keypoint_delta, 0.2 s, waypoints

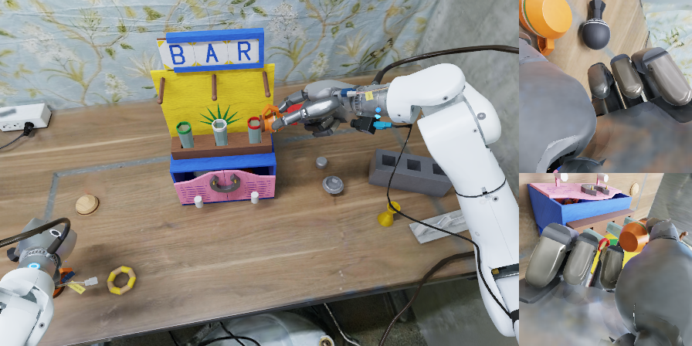R 34 479 455, -81 48 -34, 1 -57 -82, 36, tips -55 -137 236, -55 -187 237, -22 -139 139, -2 -145 133, 13 -153 127. L -443 690 252, -63 77 -8, -22 -7 97, 85, tips -64 123 218, -67 226 218, -21 150 135, -3 156 125, 14 163 110. Camera 793, 0 82 58, 100 0 0

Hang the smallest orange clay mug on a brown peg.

R500498510498477470497518530 L498510494492494503495496494t500500500i500500500r500500500
